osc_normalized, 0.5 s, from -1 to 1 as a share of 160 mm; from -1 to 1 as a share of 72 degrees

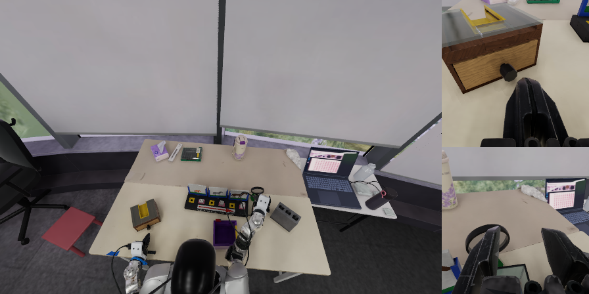R 387 -281 191, 92 -35 -17, -34 -94 7, 40. L 180 297 50, 97 2 -24, 2 -100 1, 0. Camera -56 -62 1019, 67 3 -74, 8 -100 3

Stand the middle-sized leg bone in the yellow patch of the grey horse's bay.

[-0.310, -0.401, -0.236, 0.076, 0.040, -0.202, 0.05, 0.000, 0.000, 0.000, 0.000, 0.000, 0.000, 1.00]
